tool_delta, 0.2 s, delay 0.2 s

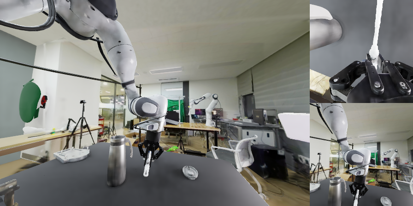R -32 261 476, -19 98 -1, 98 19 -2, 21. Camera 382, 0 -8 100, 100 -1 0

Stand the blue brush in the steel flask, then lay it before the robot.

R506515557501502497479
